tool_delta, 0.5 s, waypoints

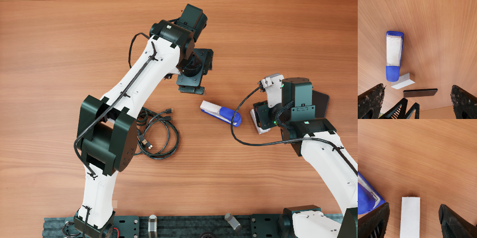R 224 799 309, -14 81 57, 95 -4 30, 53. L 56 762 369, 43 90 0, 26 -12 96, 70. Camera 888, -2 95 32, 100 2 0

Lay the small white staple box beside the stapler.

R507501494500503500500 L500500500500500500501
